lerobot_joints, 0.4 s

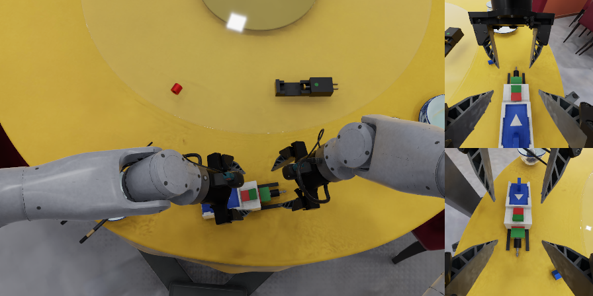R joints 15 -52 -70 -92 55 -18 30, 336 -155 75, -12 52 -85, 97 24 1, 76. L joints 34 -51 4 -109 -54 36 -3, 313 -77 92, 14 -62 -77, -97 -23 0, 81. Camera 130 -48 940, 31 3 -95, 8 -100 0
{"right_j1.pos": 15.2, "right_j2.pos": -52.0, "right_j3.pos": -70.0, "right_j4.pos": -92.0, "right_j5.pos": 54.5, "right_j6.pos": -17.7, "right_j7.pos": 30.4, "right_grip.pos": 92, "left_j1.pos": 34.1, "left_j2.pos": -51.2, "left_j3.pos": 3.5, "left_j4.pos": -108.7, "left_j5.pos": -54.0, "left_j6.pos": 36.3, "left_j7.pos": -2.8, "left_grip.pos": 98}

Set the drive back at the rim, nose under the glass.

{"right_j1.pos": 15.2, "right_j2.pos": -52.0, "right_j3.pos": -70.0, "right_j4.pos": -92.0, "right_j5.pos": 54.5, "right_j6.pos": -17.7, "right_j7.pos": 30.4, "right_grip.pos": 92, "left_j1.pos": 37.0, "left_j2.pos": -53.3, "left_j3.pos": 5.9, "left_j4.pos": -102.5, "left_j5.pos": -50.9, "left_j6.pos": 30.6, "left_j7.pos": -3.2, "left_grip.pos": 100}
